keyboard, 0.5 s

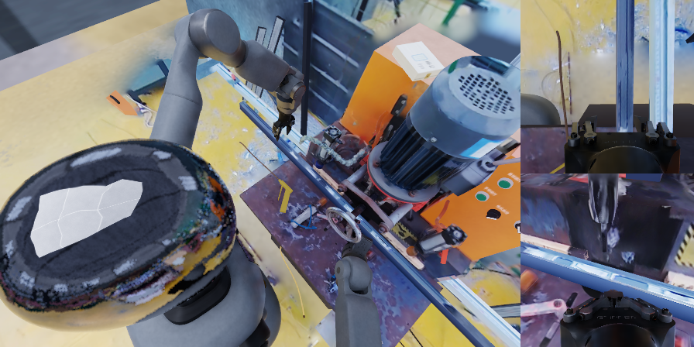R 384 976 297, 39 63 67, 86 1 -51, 0. L 97 894 677, 0 100 1, 79 0 62, 57. Camera 1016, 0 88 48, 100 0 0

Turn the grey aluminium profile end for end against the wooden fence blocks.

L> f1 w1
